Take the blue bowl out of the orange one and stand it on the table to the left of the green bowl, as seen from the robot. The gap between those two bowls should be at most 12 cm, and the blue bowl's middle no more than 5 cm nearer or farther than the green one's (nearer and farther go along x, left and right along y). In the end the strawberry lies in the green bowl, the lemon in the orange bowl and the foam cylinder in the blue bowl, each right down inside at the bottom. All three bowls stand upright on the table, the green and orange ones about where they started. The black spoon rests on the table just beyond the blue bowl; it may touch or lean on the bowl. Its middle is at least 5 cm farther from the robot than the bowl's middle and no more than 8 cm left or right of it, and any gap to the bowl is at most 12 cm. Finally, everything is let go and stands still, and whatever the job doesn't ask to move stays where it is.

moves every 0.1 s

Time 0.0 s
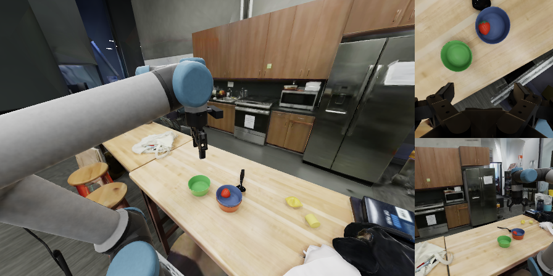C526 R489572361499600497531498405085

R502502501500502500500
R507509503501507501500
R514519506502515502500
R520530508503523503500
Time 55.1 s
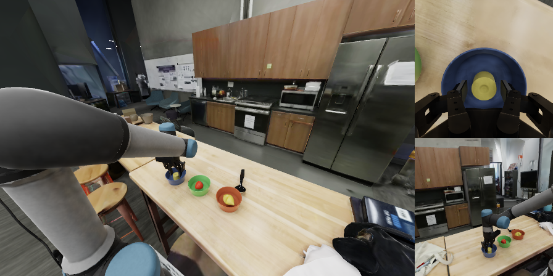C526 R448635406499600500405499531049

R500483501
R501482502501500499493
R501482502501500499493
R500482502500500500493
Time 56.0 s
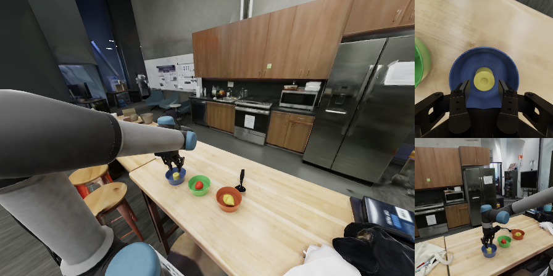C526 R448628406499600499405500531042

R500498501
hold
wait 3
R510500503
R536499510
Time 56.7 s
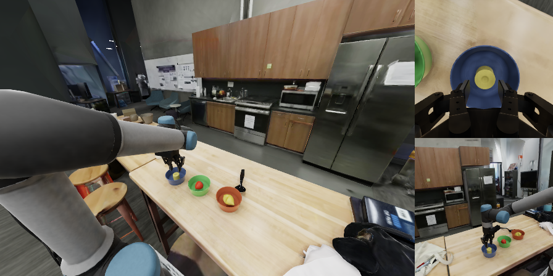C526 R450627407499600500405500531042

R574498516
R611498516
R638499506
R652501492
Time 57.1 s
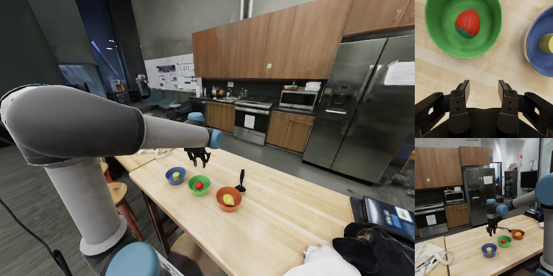C526 R491626411500600500405500531042

R652503475
R637505463
R610505460
R570504469
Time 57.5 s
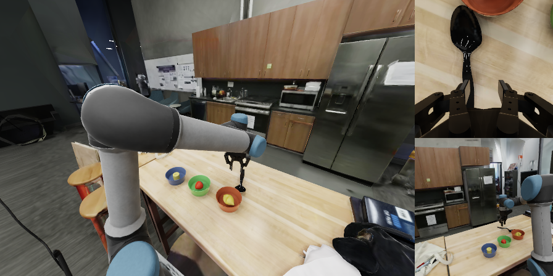C526 R534627400500600500405500531042

R531503485
R508503495
R500503499
R500502499
R500502499
R500502499
R500502500
hold
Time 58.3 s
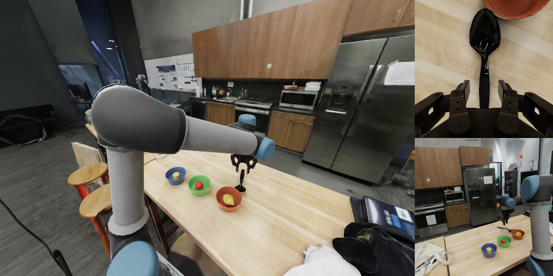C526 R542627396499600500405500531042

hold
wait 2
R499506499500501500500
R499512498
R498517497
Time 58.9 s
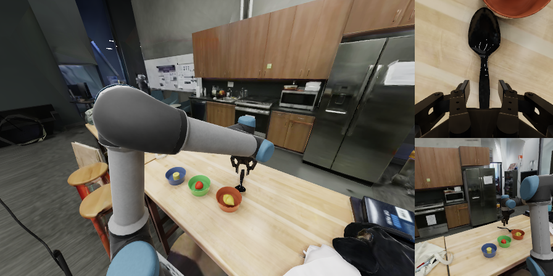C526 R542630396499600500405500532042

R498517497
R498517497
R499514497
R499514498
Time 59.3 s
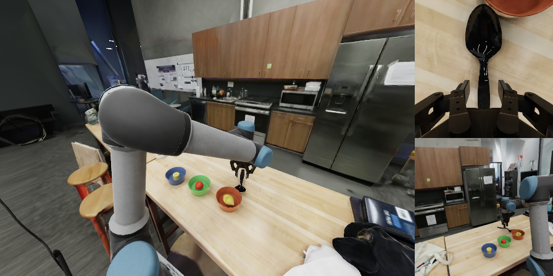C526 R541635395500600500405500532042

R499515499
R500517499
R500517499
R499510499
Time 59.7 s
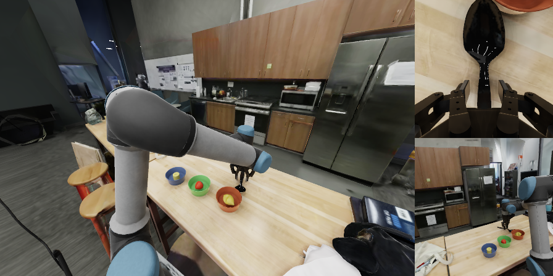C526 R541640395500600500405500532042

R499505499
hold
hold
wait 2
R500500500500500500460
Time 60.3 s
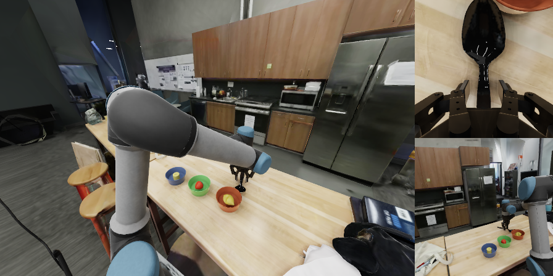C526 R541641395499600500405500532041

R500499500500500500460
R500497500500500500460
R500495500500500500473
R500489500501500500482
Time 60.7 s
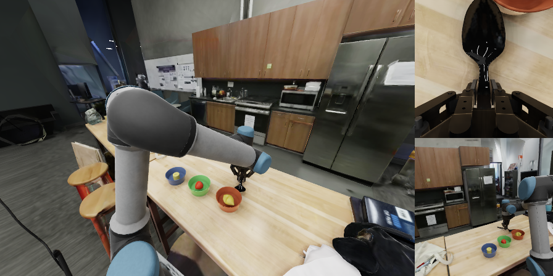C526 R541641395499600499405499532018

R501484501501500499482
R501480501501500499482
R502480501
R501480501
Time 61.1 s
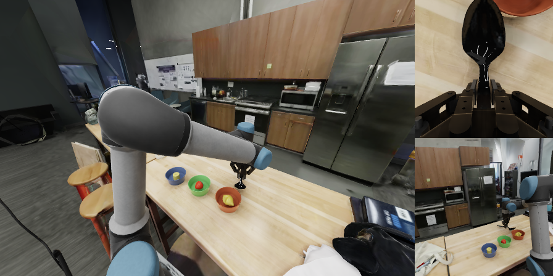C526 R541635395499600500405499532018

R502480502
R501480502
R502480501
R501480501
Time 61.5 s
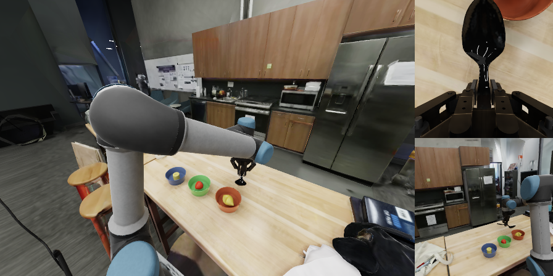C526 R541629395499600500405499532018

R501480501
R501486502
R501491502
R501496502
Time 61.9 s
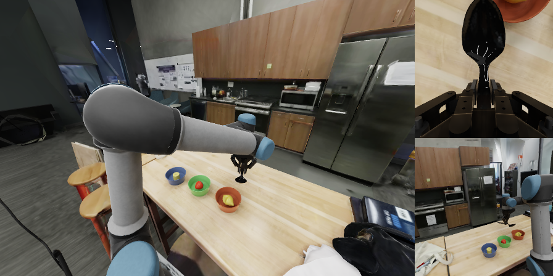C526 R541626395499600500405499532018

R501496501
R501497501
R501497501
R500498501
R500498501
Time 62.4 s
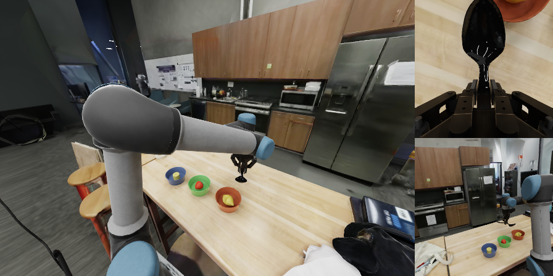C526 R541625395500600500405500532018

hold
hold
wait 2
R493500507500497500490
R473500524500489500490
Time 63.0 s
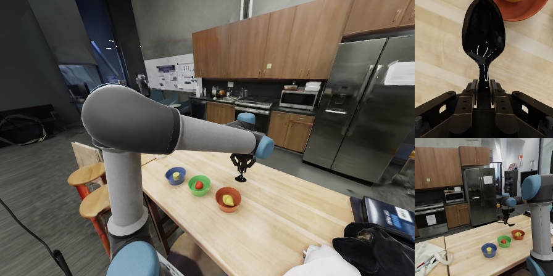C526 R540625397500600500405500530018

R444500547500477500490
R415500563499467500490
R392501569499460500490
R378501564499457500490
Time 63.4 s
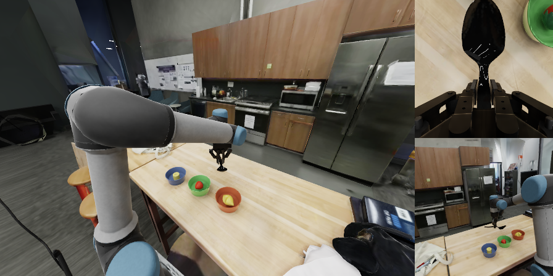C526 R508624418500600500401500489018

R374502553500457500490
R382502539500461500490
R403502525500469500490
R437502513499480500490
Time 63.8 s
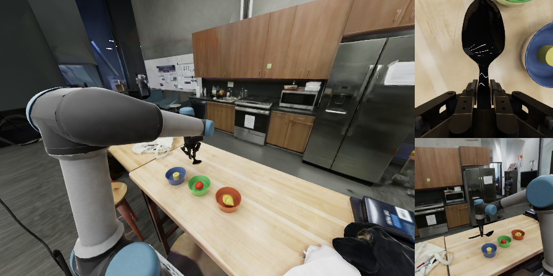C526 R468624432500600500416500446018

R472502505499491500490
R494502501
R501502500
R501502500
